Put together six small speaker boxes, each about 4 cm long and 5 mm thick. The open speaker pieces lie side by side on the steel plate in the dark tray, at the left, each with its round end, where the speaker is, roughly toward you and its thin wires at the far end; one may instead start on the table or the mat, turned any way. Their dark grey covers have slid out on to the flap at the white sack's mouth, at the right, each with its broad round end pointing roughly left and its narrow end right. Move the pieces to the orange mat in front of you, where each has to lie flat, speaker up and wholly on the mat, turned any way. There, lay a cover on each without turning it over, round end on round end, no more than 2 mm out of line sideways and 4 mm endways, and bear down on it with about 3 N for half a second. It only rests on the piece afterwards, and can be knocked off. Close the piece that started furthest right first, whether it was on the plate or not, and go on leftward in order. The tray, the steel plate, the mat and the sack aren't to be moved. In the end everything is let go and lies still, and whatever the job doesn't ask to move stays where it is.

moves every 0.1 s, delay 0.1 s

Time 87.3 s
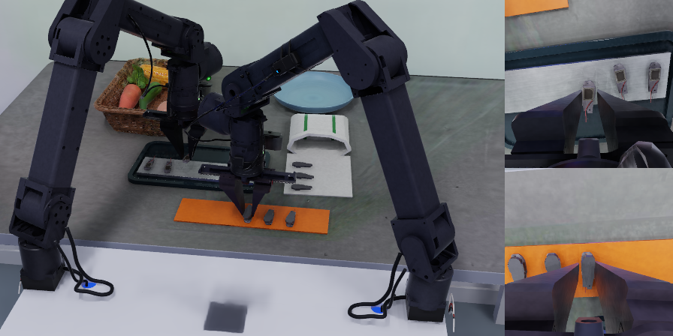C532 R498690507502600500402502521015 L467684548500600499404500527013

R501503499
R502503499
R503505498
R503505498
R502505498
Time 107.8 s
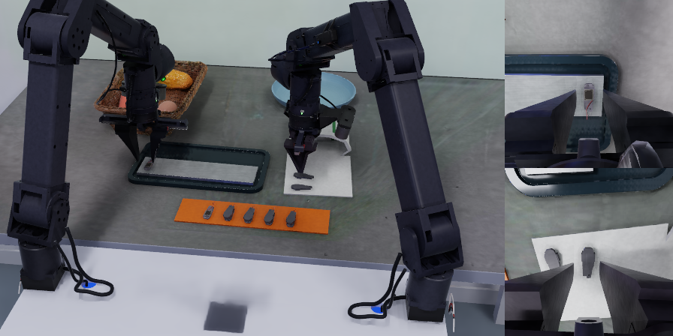C532 R524688544500600496522504598025 L446685547500600499401500515026

L502505501
L502504500
L502503499
L502503499
L502503499
L501502499
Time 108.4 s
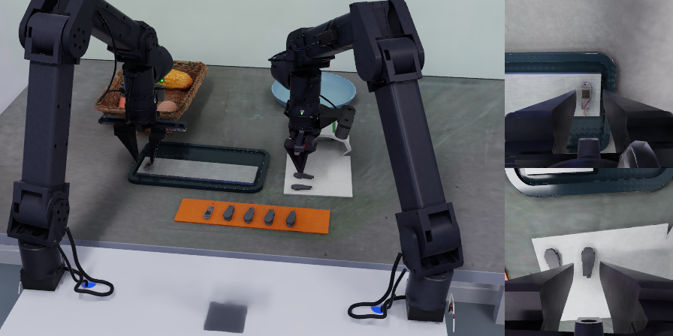C532 R524688544500600496522504598025 L446686548500600500401500515026

hold
hold
hold
R500502500 L501502504
R500504500 L502503507
R500510500 L502505507
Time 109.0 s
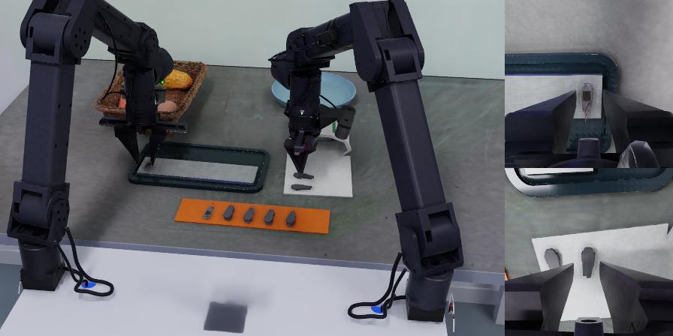C532 R524688544500600496522504598025 L447687548500600499401500516026

R499515500 L501506504
R499514501 L501506502
R499510502 L500506501
R499505502 L500503501
R500503501 L500502501
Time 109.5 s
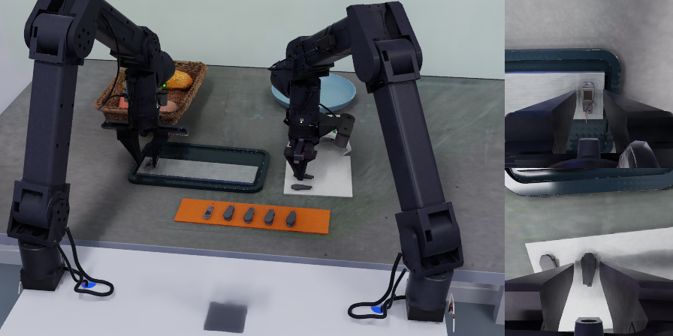C532 R524692544500600496522504597025 L447689550500600499401501516026

R500502500501500500492 L500503501500499501496
R500502500501500500492 L500503501
R500502500500500500488 L500503500500499500484
R499502498499500500492 L501503500500500500486
R499502498499500500492 L500503500499500500492
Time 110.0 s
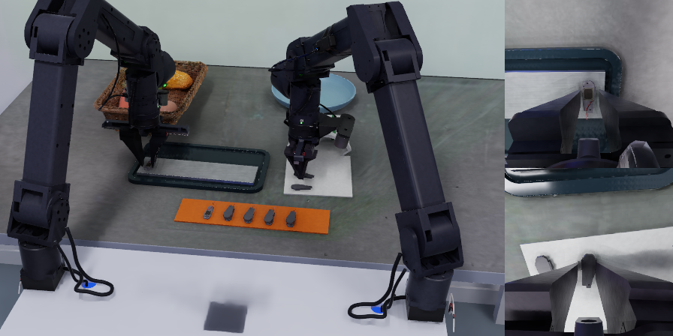C532 R524692545500600498522502597015 L447689550501600500401501516013

R499502497499500500494 L500503499
R499495499500500501494 L501497501501499500500
R499489501502500502495 L501491503503499499500
R498485500502499501504 L501488503501499500505
R497480502503497501500 L501486502499500501500
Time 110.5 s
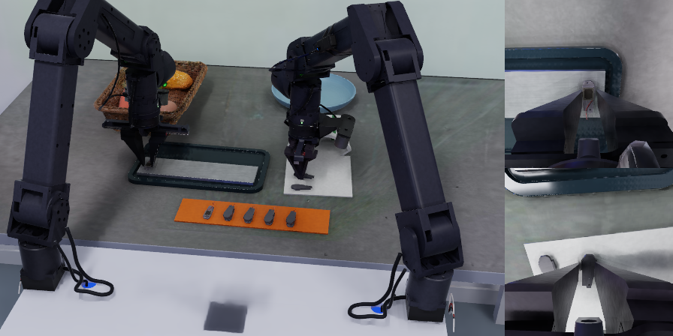C532 R524691544499600497522503597015 L448688550501600500401501516013

R485479494502486500500 L500487501
R475478486502476500500 L500489499
R457484473502459500500 L499492499
R447490465502448500500 L499495500
R441495459502440500500 L500496501
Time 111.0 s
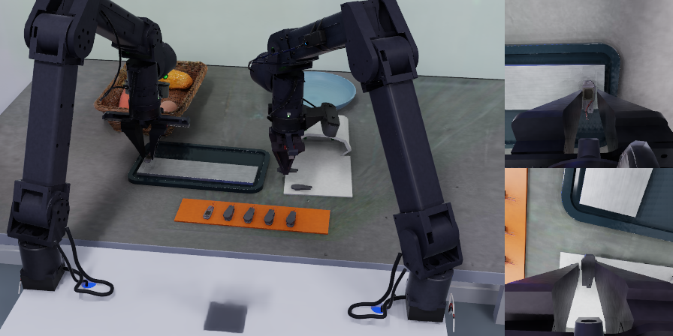C532 R510685533501600497478503597015 L448685550500600498401500516013

R439495458502437501500 L500496501
R441496460502438501500 L500496501
R443497462502440500500 L500496501
R454498470503452500500 L500496501
R465499478502462501500 L500497501
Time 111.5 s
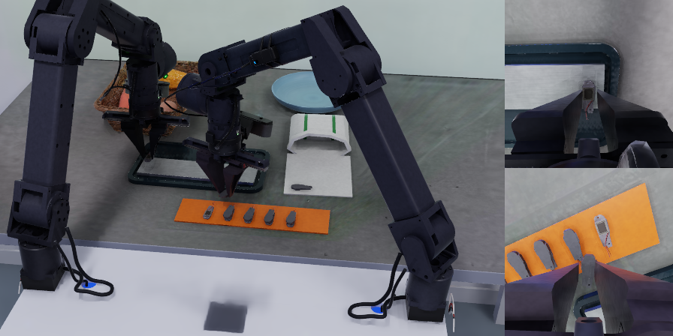C532 R483685512502600499409502541015 L448684550500600499401500516013

R481504491502478501500
R491508500502490501500
R496507505502496501500
R496505506503498502500
R498504507503499502500
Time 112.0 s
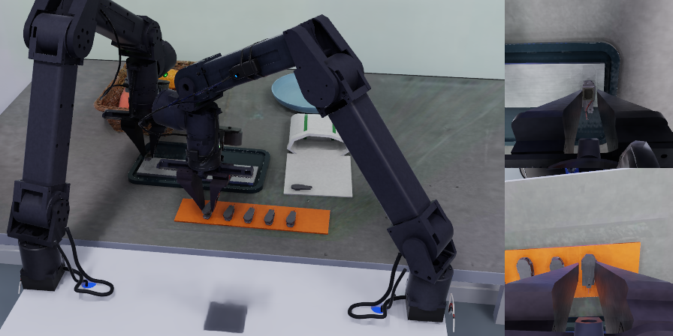C532 R480689509503600498403503523015 L448684550500600499401500516013

R498503507502499501500
R498500508
R498498506
R497497506503500502500
R496497505503500502500
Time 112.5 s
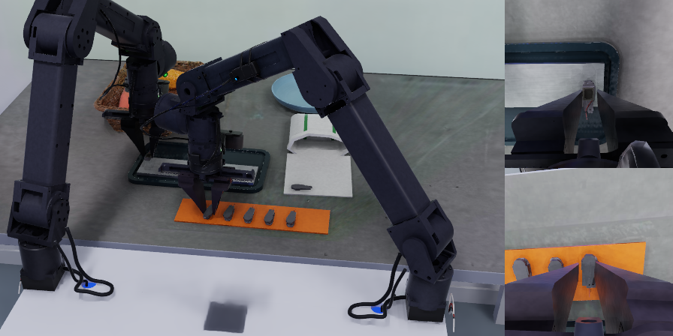C532 R481691509504600497403504522015 L448684550500600499401500516013

R496496506503500502500
R496496506503500502500
R496496505
R498496504
R499497502
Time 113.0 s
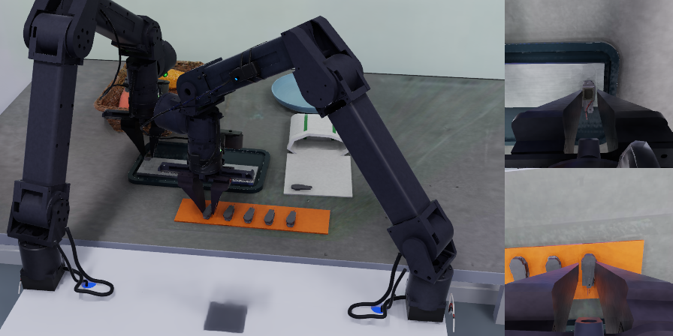C532 R480690510502600499403502523015 L448684550500600499401500516013

hold
hold
hold
R500501500500499500500
R501501500
R501502500499499499500
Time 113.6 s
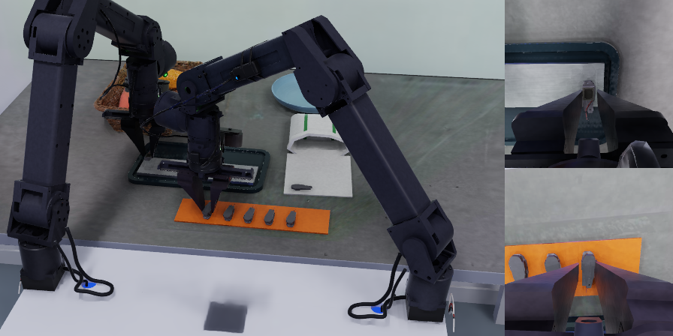C532 R479690510502600500402502522015 L448684550500600499401500516013

R501502500
R502503499
R503506498
R503507498
R503506498
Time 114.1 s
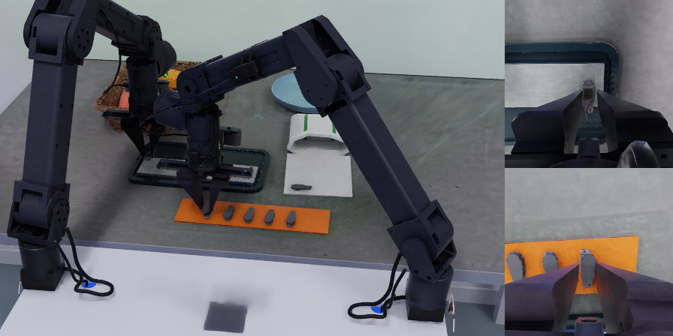C532 R479690511501600500402501522015 L448684550500600499401500516013

R503506498
R502506498498500498500
R502506498
R502505498
R502504498
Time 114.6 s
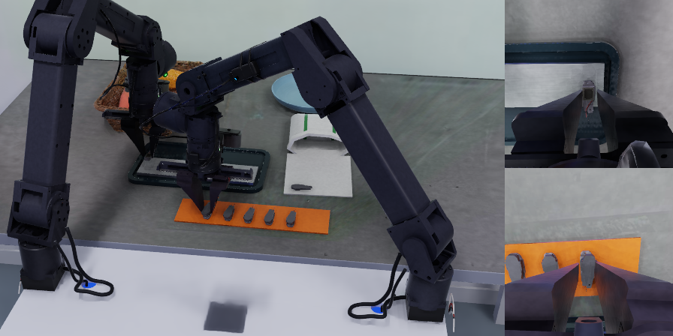C532 R479691511502600500402502521015 L448684550500600499401500516013

R503504498
R502504498
R502503498
R501502499
R501502499
R501502499
R501502499
R501501499
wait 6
R500501499500500500514
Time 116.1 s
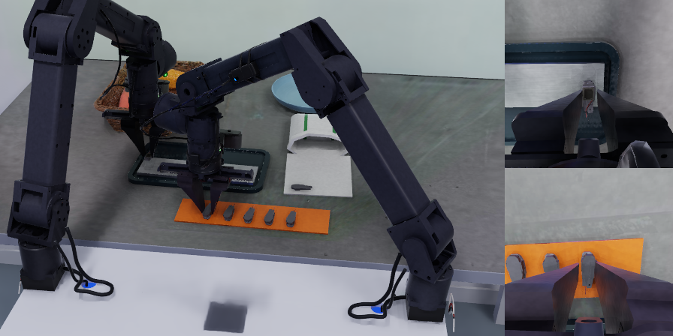C532 R480691511502600499402503522015 L448684550500600499401500516013

R500500499500500500513
R499499500500500500509
R497497501
R496492503502500502500
R495486504503500504500
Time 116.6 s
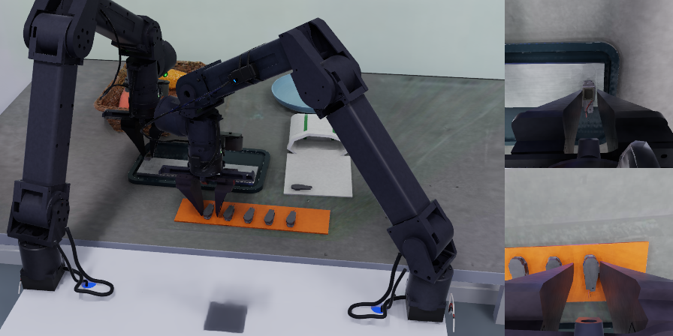C532 R480692510504600498402504521026 L448684550500600499401500516013

R502483507503506503500
R510482510502512502500
R530487518501529500500 L503500494
R546489526501542500500 L506500488
R559492534501555500500 L515501473
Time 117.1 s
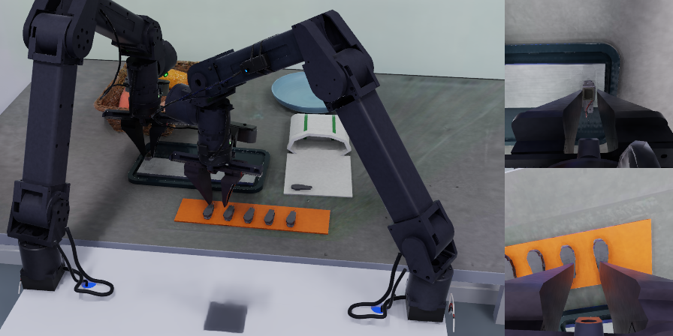C532 R490687514503600497412504548026 L449683549500600499401500516013

R564494537502561500500 L522501462
R564495536502562499500 L531501449500501499500
R561495535502560499500 L534501443
R547497527502547500500 L533503444
R534500520501535500500 L530505448500499500500
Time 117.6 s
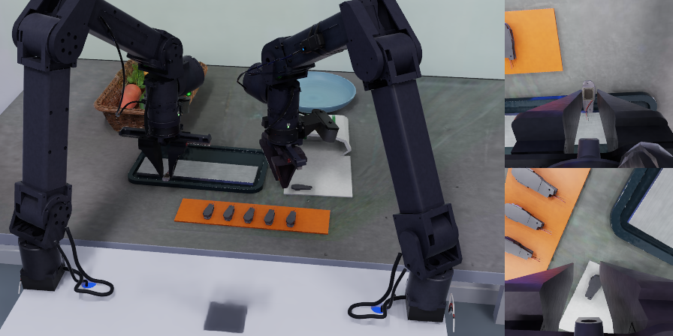C532 R516687529501600496477505597026 L461683528500600499402500520013

R517501511501519500500 L522511462
R507502505501509500500 L515515473
R501501502501503500500 L507518488
L502519496
R500499501 L500515500
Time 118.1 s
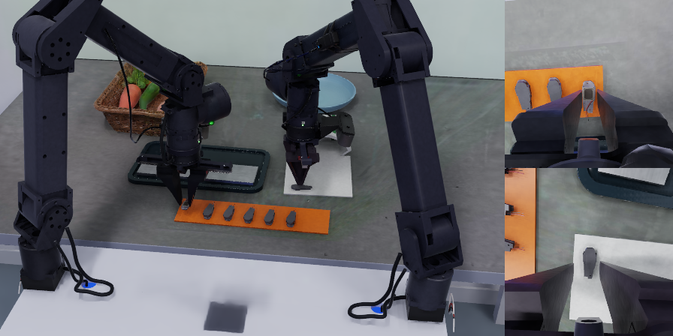C532 R522688533500600496500504600026 L470689513500600499402501519013

R500498501 L499511501
R500498501 L499506501501500500514
R501498501 L498504500500500501514
L499497502502500499509
L502490504504500497500
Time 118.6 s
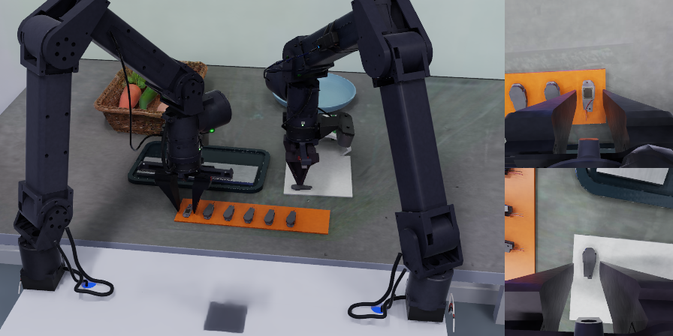C532 R522688533500600496500504600026 L470691513501600499402501519026

L501485503503500498500
L499486501
L490477502
L482469505
L464473511
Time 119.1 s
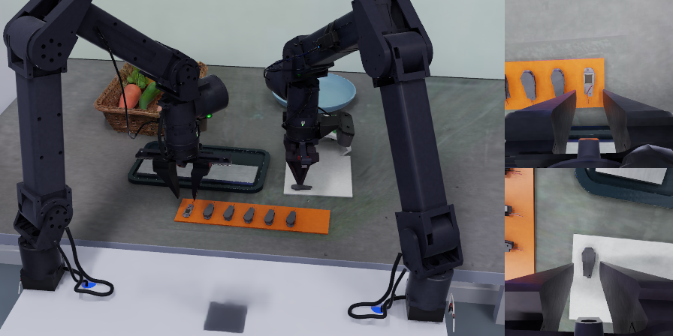C532 R522688533501600496501504600026 L468681515504600503402503518026

L450484514
L437495517
L432500518499503500500
L430502520499504500500
L431501520499504500500
